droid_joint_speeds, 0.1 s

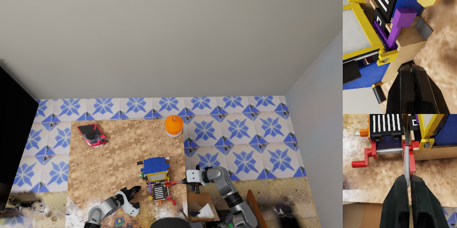R joints -35 -45 28 4 13 15 71, 256 -66 99, -3 76 -65, 100 4 0, 3. L joints -2 54 -12 0 53 -40 -15, 240 133 52, 50 -63 -60, -39 45 -80, 0. Camera 73 13 1146, 44 -3 -90, -3 -100 2

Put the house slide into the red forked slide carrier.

[-0.29, 0.33, 0.34, 0.81, -0.41, -0.50, -0.03, 1.00, 0.00, 0.00, 0.00, 0.00, 0.00, 0.00, 0.00, 1.00]
